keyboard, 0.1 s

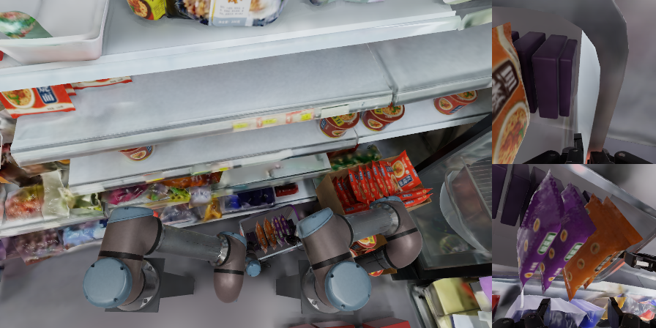R 268 1590 302, -67 64 37, -64 -25 -73, 65. L 30 1750 266, -13 81 57, -93 10 -35, 5. Camera 1934, 2 91 41, 100 -2 0

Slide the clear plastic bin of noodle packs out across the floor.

L> d1 w2 x5
